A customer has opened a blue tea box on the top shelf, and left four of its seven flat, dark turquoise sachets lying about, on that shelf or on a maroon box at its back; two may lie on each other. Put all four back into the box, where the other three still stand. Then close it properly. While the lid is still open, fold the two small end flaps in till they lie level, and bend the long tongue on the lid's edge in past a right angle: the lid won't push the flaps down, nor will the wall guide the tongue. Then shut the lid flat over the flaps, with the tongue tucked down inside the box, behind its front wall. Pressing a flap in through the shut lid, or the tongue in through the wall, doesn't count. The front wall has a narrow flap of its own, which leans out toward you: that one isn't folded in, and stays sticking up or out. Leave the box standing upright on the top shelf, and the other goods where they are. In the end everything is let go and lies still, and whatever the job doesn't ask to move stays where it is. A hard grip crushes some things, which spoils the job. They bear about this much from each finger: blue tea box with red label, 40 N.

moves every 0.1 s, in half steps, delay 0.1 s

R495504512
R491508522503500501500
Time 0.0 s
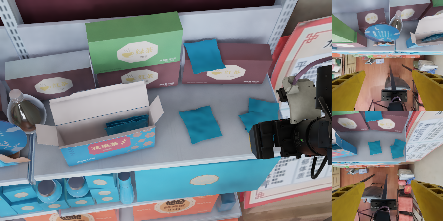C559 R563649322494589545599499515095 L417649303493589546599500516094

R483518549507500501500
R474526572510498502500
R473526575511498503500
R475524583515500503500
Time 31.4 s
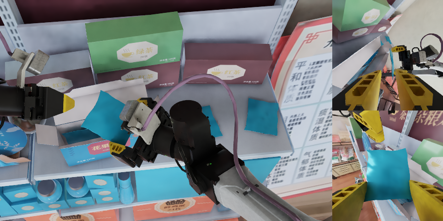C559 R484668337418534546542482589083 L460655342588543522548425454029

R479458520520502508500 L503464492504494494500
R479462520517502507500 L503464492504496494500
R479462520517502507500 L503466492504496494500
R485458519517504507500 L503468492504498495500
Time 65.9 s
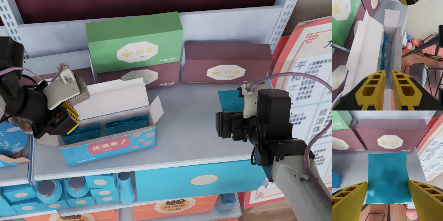C559 R553685355488566574599501515082 L461668340560578517539490408014

R425434476520466503500 L504474498484480477500
R422432475520466503500 L504476498483480475500
R422434475520466503500 L504476498483480475500
R421434473521466502500 L503478501483480475506
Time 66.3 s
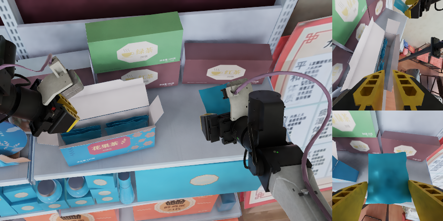C559 R542677351475560576595500532082 L461665339566573518545480413015

R420432476522466504500 L503478501481482476506
R424430478524468503500 L503480501481482476500
R420428480525468505500 L503478501481482476500
R417424482530466505500 L503478501480482474500
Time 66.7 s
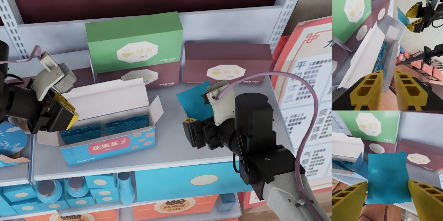C559 R530672347462556574588498547082 L461662340572567518550468419021

R420420485530468507500 L504478500481482476500
R417418487533466508500 L503478501481482476507
R413416488534466509500 L503476501480482474507
R417418491532468510500 L501476502481482476500
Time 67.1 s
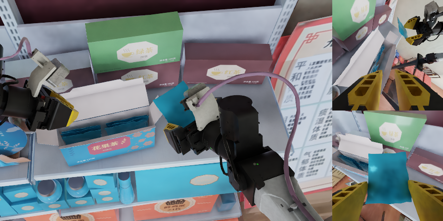C559 R517669344450551570579495561082 L461660340578560519552456427026

R413424493532466510500 L501476502481482476500
R408434496531464509500 L501474502480482474500
R412444496529468508500 L501476502481484476500
R410452495530466510500 L501476502483484475500
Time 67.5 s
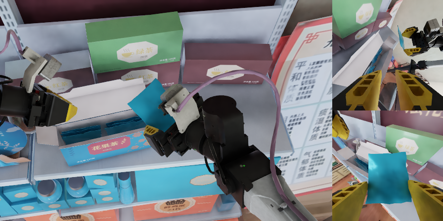C559 R505665342437543565568489573082 L461656340582553520553444436028

R412454496531468511500 L499476503483484475500
R413454497531468511500 L499476503484484477500
R436452499526476511500 L500476500489488483500
R446452501525480510500 L502474499493490486500
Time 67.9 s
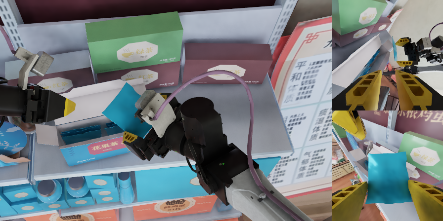C559 R492666340428539557556485581082 L461655341586547522550432446028

R452450502524482512500 L501474497494492488500
R449454501523482510500 L500474496496492488500
R453460500519482511500 L498474496497492490500
R460458500518486509500 L500476496498494492500
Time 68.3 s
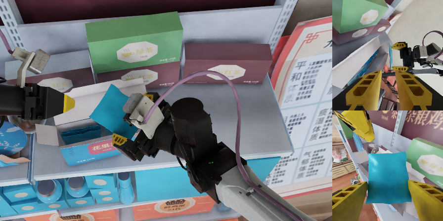C559 R486667340423535553550481585082 L461654341587543522548427452028

R466456499517488511500 L499472494501494493500
R469456500516488510500 L501472493501496493500
R469458500516488510500 L499472494504496494500
R469462500514488509500 L499472494504496494500
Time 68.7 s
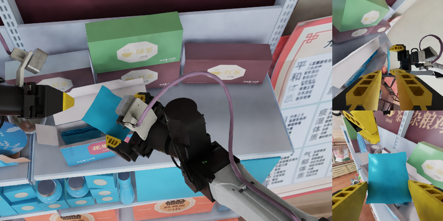C559 R482667340420532551546478586082 L461653342588541523547424456028

R470462499514490509500 L501472493504496494500
R478460500514492509500 L501474493504496495500
R483458502512494510500 L500476491505496497500
R486458503511496508500 L500476491506498499500
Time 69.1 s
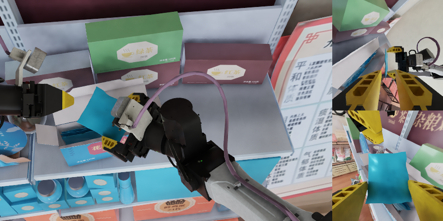C559 R480667340418531549543477587082 L461653342589539523546422458028

R487460502509496509500 L500472491509498500500
R487462502509496509500 L501474493509498500500
R489468501508496507500 L502484495
R493480499505498504500 L499496498
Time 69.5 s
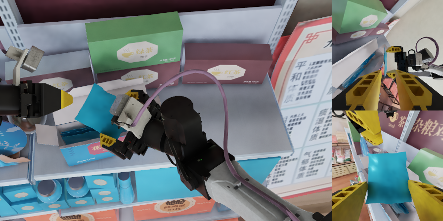C559 R479664340417528549543475587082 L461650341589538526546423456028

R496490500 L499506503
L497510504
L499510503
L499510503
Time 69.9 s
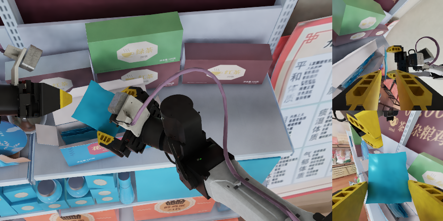C559 R478662340416526548542474587082 L461649340589538526546424455028

L499508503
L499506503
L499506503
L499506503
L499506503
L499506503
L499506503
L499506503
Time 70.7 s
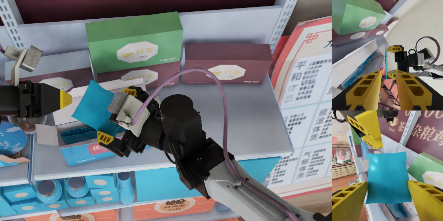C559 R478662340416526548542474587082 L461649340589538526546423455028

L501504502
hold
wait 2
L508504503
L514508506
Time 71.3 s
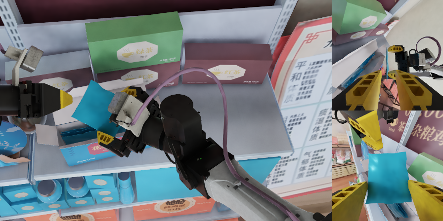C559 R478662340416526548542474587082 L461650341589538526546423456028

L534518514
L550522519
L546512515
L527492509508498503500
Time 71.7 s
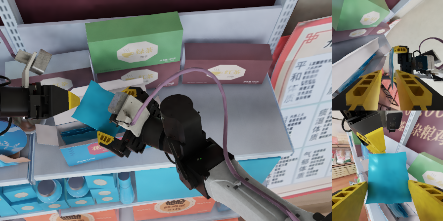C559 R478662340416526548542474587082 L465655343589538524545420459028

L507476505511496503495
L502476499511496503495
L502474495509498504491
L501476493509498504491
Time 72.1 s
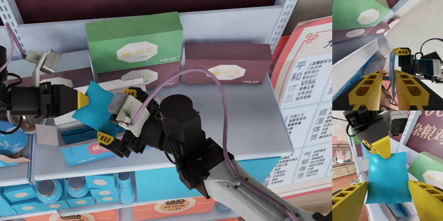C559 R478662340416526548542475587082 L467656344590537524544420459022

L502478495509498504491
L501486497506500504493
L502496499503500501494
L500504500498500501495
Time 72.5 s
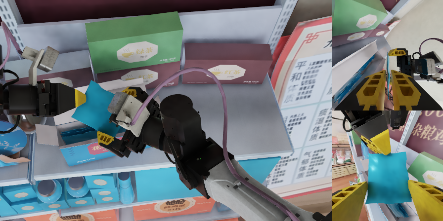C559 R478662340416526548542475587082 L467653344588538527547423456008

L502502499499502498495
L502502499499502498496
L501502497
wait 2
R502502499500500500514 L504502498499502498506
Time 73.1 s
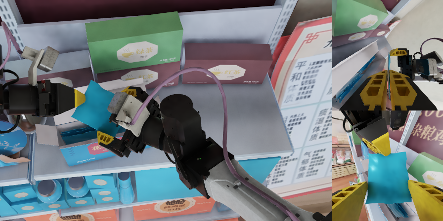C559 R478662340416526548542474587082 L467653344588539528547424456004

R502500499500500500513
R502502499500500500508
hold
hold
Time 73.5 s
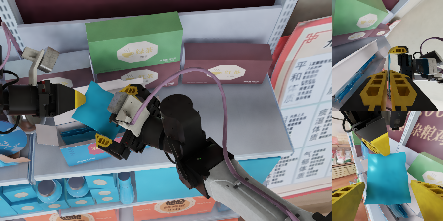C559 R478662340416526548542474587094 L467653343588538527547424456004

hold
R507500496 L499500503502502504500
R512498494 L498498501505502506500
R528494484 L498492501514506518500
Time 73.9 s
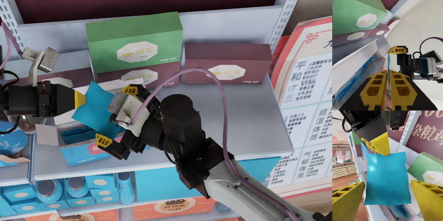C559 R478662340416526548542475587094 L467653343589538527546424455004

R542488472 L496488502521510528500
R554486479496496493500 L495488503528514537500
R557488489492492488500 L496498500529514544500
R552504505485486479500 L494510496526516547500
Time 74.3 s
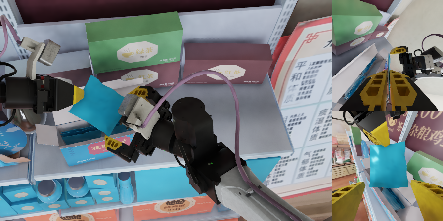C559 R484660338417527549543474586094 L467648344586543527550435443004

R545510513479482472500 L490516498525516548500
R539512514477480469500 L487520502526518550500
R538530512472478467500 L487522500526518550500
R541548506466478464495 L486524498524520551500
